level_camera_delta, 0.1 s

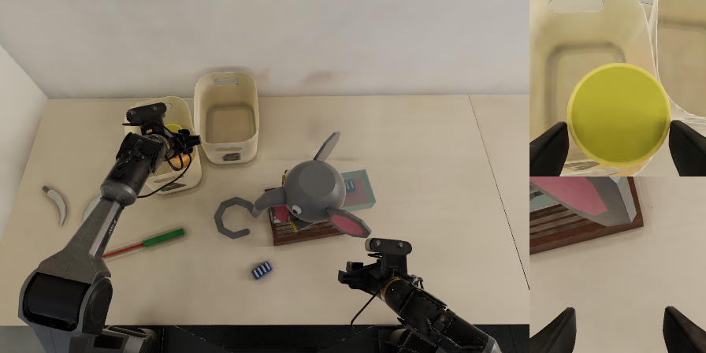R 209 770 135, -14 87 47, 98 17 -3, 57. L -234 696 413, -8 82 57, 98 -3 18, 68. Camera 915, -1 91 42, 100 1 0

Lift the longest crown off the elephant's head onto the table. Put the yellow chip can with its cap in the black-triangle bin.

R500500500500500500499 L500523494493500501476
